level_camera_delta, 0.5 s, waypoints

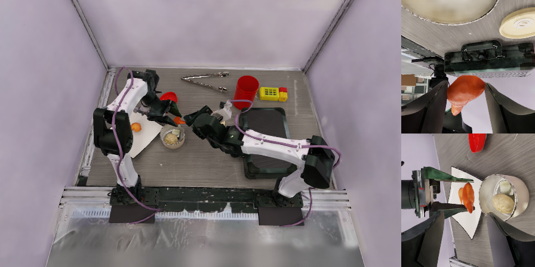R -24 758 455, -34 46 82, 58 79 -21, 50. L -96 818 495, 45 88 -15, 33 0 94, 42. Camera 981, 1 88 47, 100 -1 0

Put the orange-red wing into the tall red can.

R488516504504502505499 L501501501500501500481
